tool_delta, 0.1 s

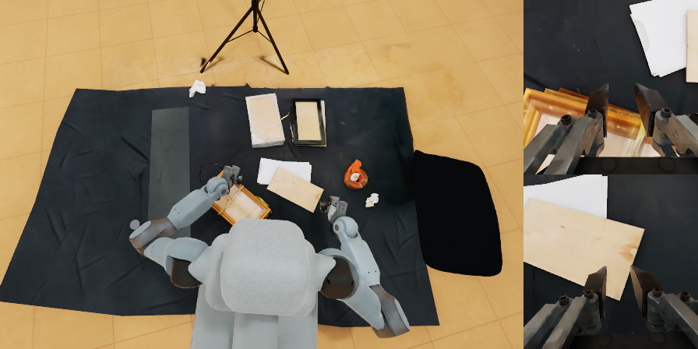R 367 1285 258, -7 83 55, 99 14 -8, 26. L -109 1287 411, 27 85 46, 91 -7 -40, 26. Camera 1450, 2 95 31, 100 -2 0

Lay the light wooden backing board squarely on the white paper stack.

R499502509499495502499 L505511514500495503499
